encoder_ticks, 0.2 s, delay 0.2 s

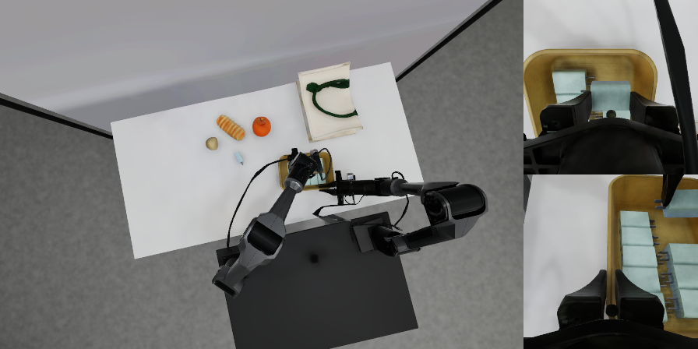R joints -5 121 -26 99 51 -3, 231 -128 63, 12 78 -61, 99 -11 5, 8. L joints -45 136 -104 4 60 50, 345 -19 79, 7 0 -100, 99 -11 7, 47. Camera 291 124 895, 6 -1 -100, -20 -98 -1
1992,3422,1750,3177,2632,2012,8,1531,3600,861,2088,2736,2619,47

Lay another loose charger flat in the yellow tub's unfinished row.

1992,3422,1750,3177,2632,2012,2,1518,3627,832,2100,2722,2599,41
